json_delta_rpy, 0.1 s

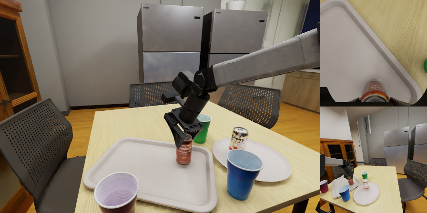R 527 174 85, 46 15 -88, 32 -95 0, 53. Camera 104 413 385, 89 -31 -32, -33 -94 0

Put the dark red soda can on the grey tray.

{"arm": {"position": {"x": 0.6, "y": 0.3, "z": 0.2}, "rotation": {"roll": -0.2, "pitch": -0.2, "yaw": 0.0}, "grip": 0.99}}
